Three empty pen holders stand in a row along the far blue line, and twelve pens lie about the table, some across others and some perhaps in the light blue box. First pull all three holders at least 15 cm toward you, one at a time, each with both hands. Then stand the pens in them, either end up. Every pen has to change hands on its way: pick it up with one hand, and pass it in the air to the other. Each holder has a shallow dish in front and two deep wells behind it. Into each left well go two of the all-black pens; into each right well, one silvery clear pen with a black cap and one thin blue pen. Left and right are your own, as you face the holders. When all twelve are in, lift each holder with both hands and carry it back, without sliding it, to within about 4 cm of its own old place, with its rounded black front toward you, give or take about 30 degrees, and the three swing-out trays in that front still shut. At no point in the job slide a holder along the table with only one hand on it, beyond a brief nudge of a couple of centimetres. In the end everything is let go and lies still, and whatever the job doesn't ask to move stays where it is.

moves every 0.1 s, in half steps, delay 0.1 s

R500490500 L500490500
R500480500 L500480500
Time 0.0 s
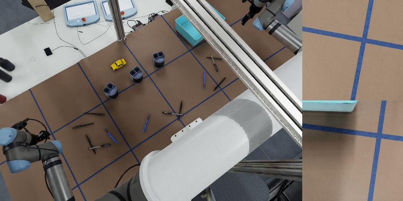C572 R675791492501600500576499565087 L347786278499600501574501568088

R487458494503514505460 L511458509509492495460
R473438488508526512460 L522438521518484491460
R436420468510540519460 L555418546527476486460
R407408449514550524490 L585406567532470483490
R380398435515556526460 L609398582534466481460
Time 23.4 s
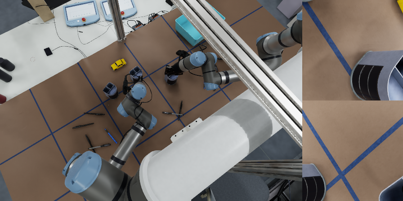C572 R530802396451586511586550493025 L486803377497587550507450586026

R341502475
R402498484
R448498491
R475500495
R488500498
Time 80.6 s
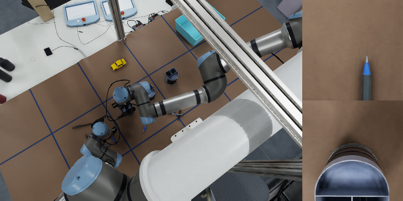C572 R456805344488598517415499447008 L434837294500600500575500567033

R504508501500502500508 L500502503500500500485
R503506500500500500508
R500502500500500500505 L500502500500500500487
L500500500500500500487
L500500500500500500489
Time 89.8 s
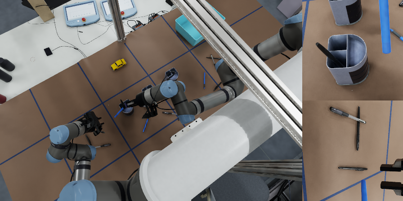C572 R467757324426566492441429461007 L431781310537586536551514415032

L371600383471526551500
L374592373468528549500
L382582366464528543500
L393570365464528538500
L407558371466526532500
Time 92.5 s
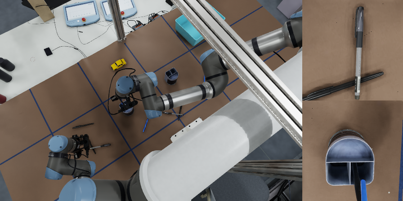C572 R458779347481597516415493447007 L397805273500600500520500402032

R507496519503500487493
R504498511501500493493
R501498506
R499498504
hold
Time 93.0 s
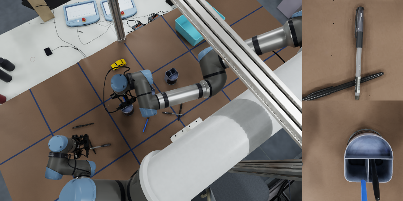C572 R459779351490598518415501447007 L397805273500600500520500402032

hold
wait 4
R500510497 L506508502
R503518497 L512516505
R503526497 L517524504
R505536497 L522532505
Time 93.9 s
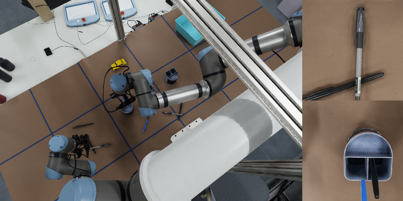C572 R459778351490598518415501447007 L397806274500600500521500402032

R508542496 L525534505
R508544496 L525536505
R507544495 L525536505
R507546495 L525536505
R507546495 L525536505
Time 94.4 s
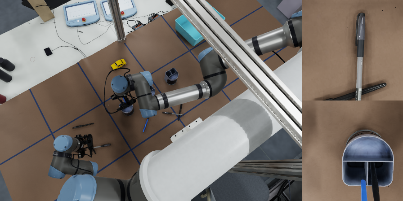C572 R459783350490598518415501447007 L400811274500600500521500402032

R507546495 L526538506
R508546496 L526538506
R508546496 L526538506
R508544496 L526536506500502500500
R508544496 L526536506
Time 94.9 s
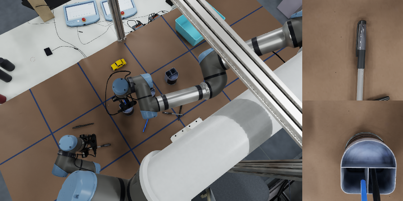C572 R460789349490598518415501447007 L404816275500600500521500402032

R508544496 L526536506
R508544496 L525536505
R507546495 L525536505
R507546495 L525538505
R507546495 L526538506
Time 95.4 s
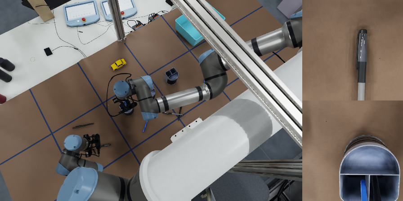C572 R460794349490598518415501447007 L408821276500600500520500402032

R508546496 L526538506
R508544496 L526536506
R508544496 L525536505
R508544496 L525538505
R508546496 L525538505500502500500
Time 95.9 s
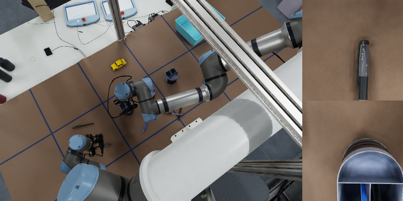C572 R460799348490598518415501447007 L411827277500600500520500402032

R509546495 L523540503
R509546495 L520540504
R509544495 L516540503
R508544496 L514542501
R508542496 L510540500
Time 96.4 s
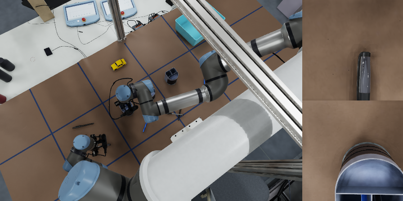C572 R461805347490598518415501447007 L414832278500600500519500402032

R508538496 L507538501
R507530498 L504528501500500500486
R507524498 L503518500500500500486
R506518499501500498514 L503512500500500500486
R506512499501500498509 L501506498
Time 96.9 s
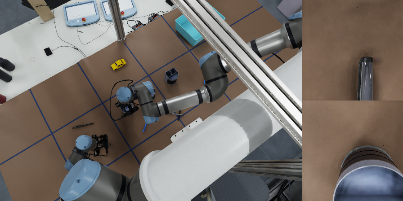C572 R461809347490598518415501447007 L415837278500600500519500402029

R506510499500500500509 L501504498500500500489
R506506499500500500509
R503504500500500500506 L500502500500502500482
L500500500500502500482
L500500500500500500484
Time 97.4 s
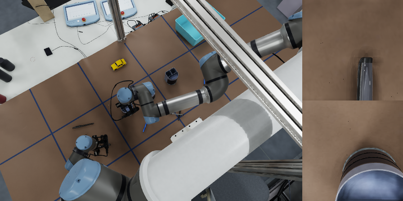C572 R462810347490598518415501447016 L415838278500600500519500402016

L500498500500500500486
R500484500 L502484501503498497493
R500472500 L502470501502498494493
R500450500 L508440509507492482493
R500432503 L514414517512486473493
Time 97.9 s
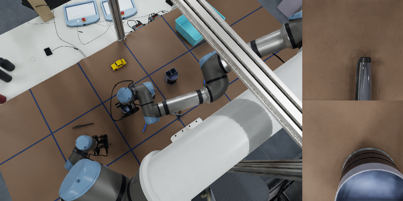C572 R462810347490598518415501447016 L415837278500600500519500402008

R498410493495502512520 L531388538515482463493
R496394483491502524520 L545368555517478457493
R492382460485502537520 L558354571519476456493
R488376439479502547520 L565346582518476453493
R492404447482502540512 L552380566515482463493
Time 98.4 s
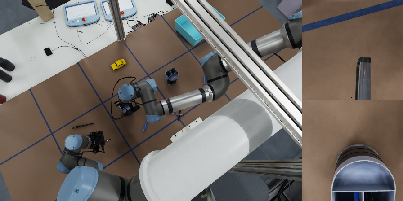C572 R461796344482597515415492448030 L420820284519598508529503404008

R492402431480502543500 L554378570515482463493
R490398424480502546500 L555374571515482463493
R488388415479502550500 L562362579516478459493
R487378406475502555500 L566350586519476456493
R490404427481502544500 L552382566514482465493
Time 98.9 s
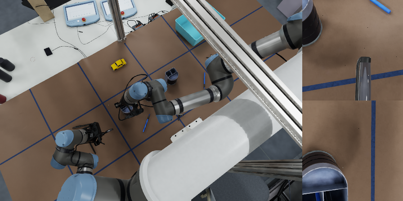C572 R459780333459591506420467451036 L429801295537591519539504408008

R490402424481502544500 L552380566514482465493
R490398421480502546500 L553378567515482463493
R490404424478502552500 L550384565516480459493
R489410429475502555500 L547390562519478456493
R492434450480502543500 L532420542514482465493
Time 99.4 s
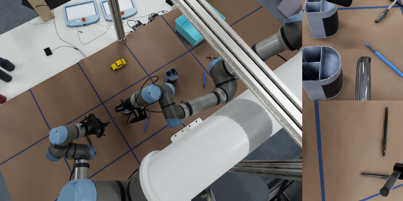C572 R457765321437578497431443456036 L438782306552580531549502413008

R496456468486502530500 L520448527509488476493
R498474483492500516500 L510470513504494485493
R499488492496500507500 L503486505501496493493
R500494497 L500492503
hold
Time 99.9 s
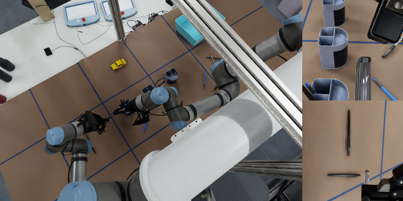C572 R457758316426567492440430461036 L441775311559571538554500416008

hold
hold
hold
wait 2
R496506499 L506496499
R490510497 L512492502
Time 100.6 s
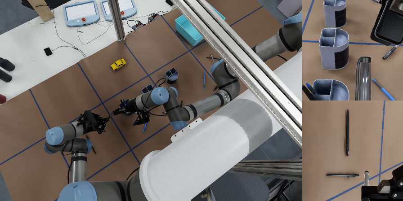C572 R457758316426567492441430461036 L441774311559571539555499417008

R484514497 L516486503
R480516496 L519484502
R475516495 L522482502
R475516495 L524482502
R480512496 L520486501
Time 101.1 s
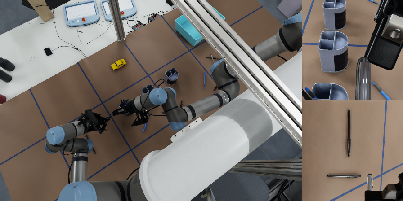C572 R455761316426567492440430461036 L443772311559571539555500417008

R486506499 L516490500
R490502500500500503465 L510494500
R494498501500500503465 L506498499
R496496499500500503465 L504500498
R497496500
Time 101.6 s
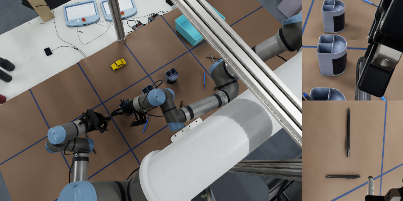C572 R453762316426567492441430461031 L445770311559571539555500417008

R498498499500500500473
R498500499500500500488
R500500500500500500489 L501500498500500500525
R500500500500500500489 L501498498500500500525
L501498498500500500525
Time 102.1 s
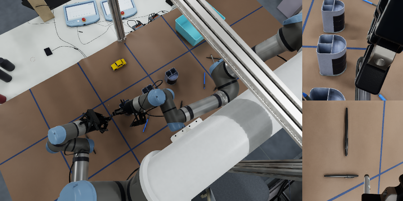C572 R453762315425566492441429461011 L445771311559571539555500417008

L500498500500500500525
R509492508 L491488495500500500520
R518480512 L482480490
R529468519 L472468484
R536460525 L463458479
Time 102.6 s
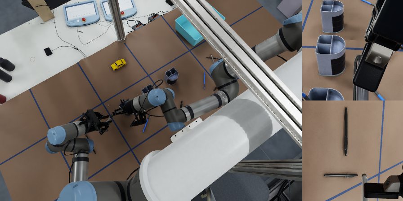C572 R453761316425566492441429461010 L445770311559571538555499416032

R530468520 L470464483
R523478516 L477474487
R515488510 L485484493
R508496506 L493492496
R505498504 L496496499
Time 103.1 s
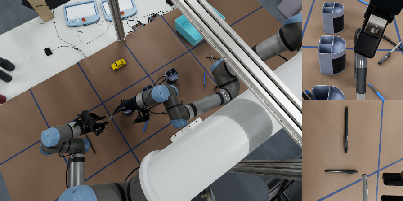C572 R457756318425566492441429461010 L441765308559571538555499416032

R503500503 L497498500
hold
hold
hold
hold
